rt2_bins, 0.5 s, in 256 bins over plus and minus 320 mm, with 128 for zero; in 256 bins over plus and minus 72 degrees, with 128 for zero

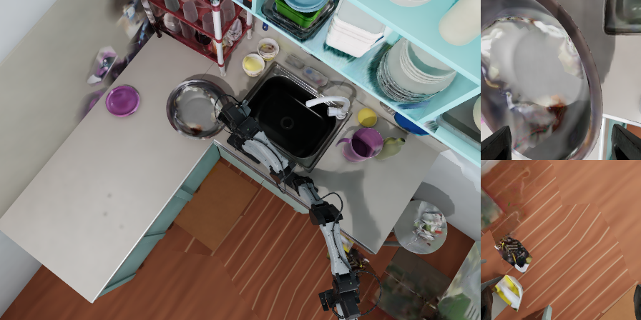R -344 -541 194, -32 -36 -88, -74 67 0, 98. L 24 285 176, 10 54 -83, -2 -84 -55, 70. Camera -307 -30 1656, 14 10 -98, 58 -81 0

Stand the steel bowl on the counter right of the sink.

0 128 128 128 128 128 128 0 123 126 124 127 130 134 73
